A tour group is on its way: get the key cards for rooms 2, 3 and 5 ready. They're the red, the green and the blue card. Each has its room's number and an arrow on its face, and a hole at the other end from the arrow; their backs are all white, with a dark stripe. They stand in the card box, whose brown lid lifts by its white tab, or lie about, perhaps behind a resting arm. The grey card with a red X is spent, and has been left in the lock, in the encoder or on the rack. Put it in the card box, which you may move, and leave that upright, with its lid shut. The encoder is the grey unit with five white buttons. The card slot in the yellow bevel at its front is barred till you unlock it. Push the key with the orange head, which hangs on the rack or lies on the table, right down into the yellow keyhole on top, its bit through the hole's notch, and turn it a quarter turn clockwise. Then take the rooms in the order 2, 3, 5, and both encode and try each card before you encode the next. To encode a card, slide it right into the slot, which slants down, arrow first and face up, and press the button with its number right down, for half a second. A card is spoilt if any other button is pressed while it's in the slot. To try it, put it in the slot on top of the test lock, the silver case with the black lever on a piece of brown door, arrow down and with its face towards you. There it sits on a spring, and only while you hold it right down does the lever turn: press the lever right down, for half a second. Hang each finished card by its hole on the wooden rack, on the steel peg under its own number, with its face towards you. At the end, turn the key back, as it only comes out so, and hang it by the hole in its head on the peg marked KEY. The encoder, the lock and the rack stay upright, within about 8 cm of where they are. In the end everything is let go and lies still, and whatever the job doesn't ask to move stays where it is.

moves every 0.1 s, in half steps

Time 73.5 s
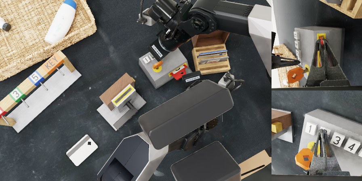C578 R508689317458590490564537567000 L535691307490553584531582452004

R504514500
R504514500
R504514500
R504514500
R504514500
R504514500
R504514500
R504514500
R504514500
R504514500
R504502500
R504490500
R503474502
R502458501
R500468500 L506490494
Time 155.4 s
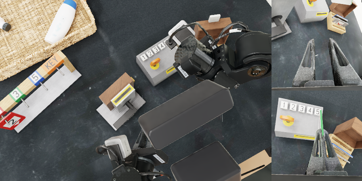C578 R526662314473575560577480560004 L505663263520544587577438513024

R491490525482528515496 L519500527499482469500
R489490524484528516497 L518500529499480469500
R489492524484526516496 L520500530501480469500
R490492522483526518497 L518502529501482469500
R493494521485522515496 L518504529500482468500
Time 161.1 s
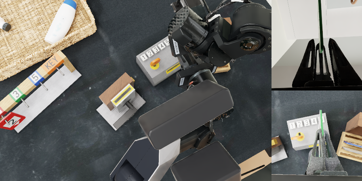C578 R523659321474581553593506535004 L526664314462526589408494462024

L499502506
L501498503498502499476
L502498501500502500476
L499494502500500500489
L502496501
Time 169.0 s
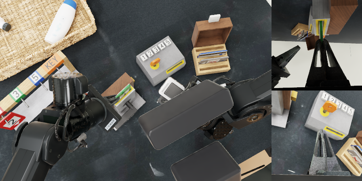C578 R517670290454564562557467575000 L484666280545579542431501572004

R457524442518484487500 L501516503503500499497
R455526441517486486500 L501510498
R452526439517488486500
R448526437519488486500
R466520458512492491500
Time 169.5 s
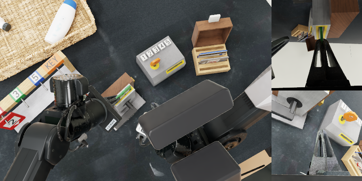C578 R507675277454559567545450574000 L484667280545578543431500572004

R469526457511492488500
R463524452516494484500
R455532441517492482500
R448536450517490478500
R447532468514490478500
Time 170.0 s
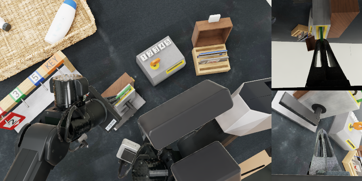C578 R497679267458555572533435569000 L484667280545578543431500572004

R452524480510494483500
R465520485508496486500
R470512497505498491500
R472506505501498494500
R476502510500500496500
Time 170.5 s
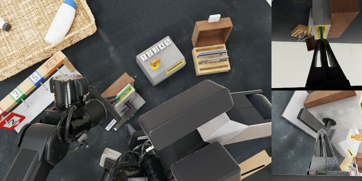C578 R489682265461556573524430567000 L484667280545578543431500572004

R482500508500500496500
R484500507
R484502507500498496500
R484502507
R486500508
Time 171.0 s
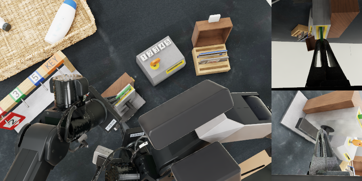C578 R485681266461557573521429567000 L484667280545578543431500572004

R493502505
R496502503
hold
hold
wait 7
R503512502500498496500 L499512502
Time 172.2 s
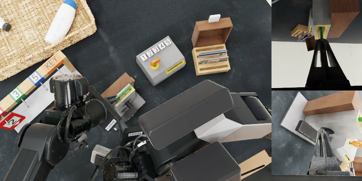C578 R485682267462557573521429567000 L484668280545578543431500572004

R506524501501498494500 L499524502
R506532501 L501522498
R504534497 L501512498
R504542497499498497500 L500504500
R504544497
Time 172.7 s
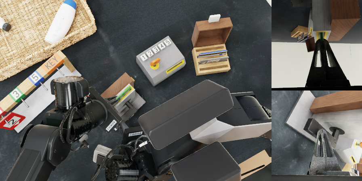C578 R485688267462558572520429567000 L484670280545578544431500572004

R504532497
R507534499
R509536500501498494500
R509538500501498494500
R509534500502498492500
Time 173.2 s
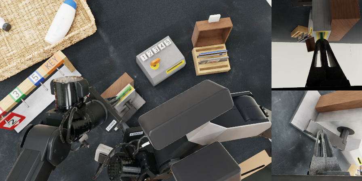C578 R485693267462557573520429567000 L484670280545578543431500572004

R509532500501498494500
R505530498500498496500
R503532499500498500500
R500534500
R503532502499500497500
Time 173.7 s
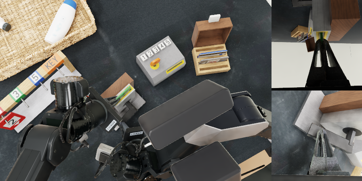C578 R485696267461557572522430567000 L484670280545578543431500572004

R504524500
R506518501
R506516501501498494500
R506516501501498494500
R506516501501498494500
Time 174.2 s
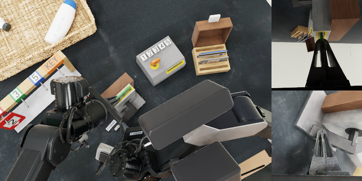C578 R485697268461557572522430568000 L484670280545578544431500572004

R506514501
R505510498
R505510498
R504510500
R504510500
R505510498
R505510498
R505510498
R504510500
R504510500
R504510500
R504508500
R500490496
R497472494
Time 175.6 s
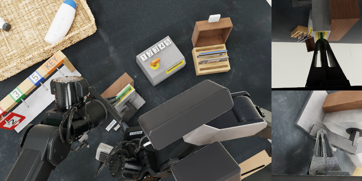C578 R485697267461558572520429568000 L484670280545578544431500572004

R495444493
R495422497
R495416502502502505500 L503492504
R495420504501504507500 L505484507503500499497
R495446502498502508500 L507470508
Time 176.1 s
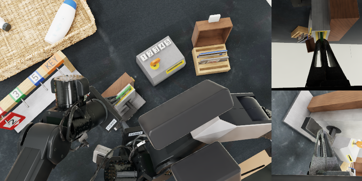C578 R486686267463558573517427567000 L484669281545579543431500573004

R491466500498500508500 L504454509505500498497
R494474499498502508500 L505444507506500497497
R496478500498502508500 L503444506506500497497
R494478499498502508500 L503456506506500497497
R494476499498502508500 L503462506506500497497
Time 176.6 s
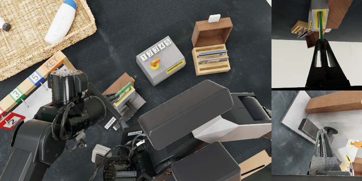C578 R485684267463558573518428567000 L484661281545579542431500573004

R497482498 L503462506506500497497
R498488499 L503458506506500497497
R500494500 L503464506506500497497
L503470504506500497497
L502472501504500497497
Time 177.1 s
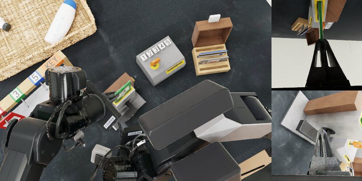C578 R485682267462558572519429567000 L484657281545579542431500573004

L502470497
L501470494501500498497
L501476494
L504482497
L504490497
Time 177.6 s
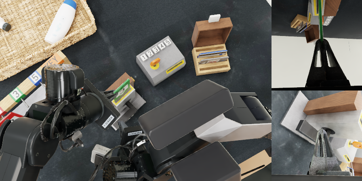C578 R485682267462558572520429567000 L484653281544579543431500572004

L505490496
L505490496
L505490496
L501492498
L501494498
L501496498
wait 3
R519490511498494495500 L477492501497500501497
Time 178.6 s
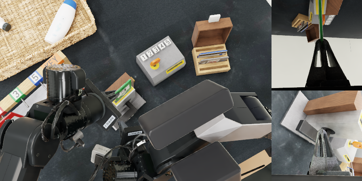C578 R485682267462558572519428567000 L484653280546579542432501573004

R537478520500490488500 L453486501
R548472534498488483500 L429488504494494503497
R549476539497488480500 L425496499491492504497
R547480542498488478500 L427504500491494504497
R538488542498490478500 L429516497492496502497
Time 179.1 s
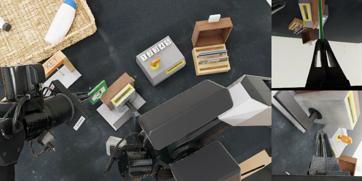C578 R496678274464565567499428569000 L468649279544581539430504571004

R531492543498492478500 L427526496492496502497
R528494541499492477500 L425530490491496504497
R521496539499494477500 L426530489495494502497
R515496538499494477500 L427530487496494500497
R513498537498494476500 L428530481496494500497
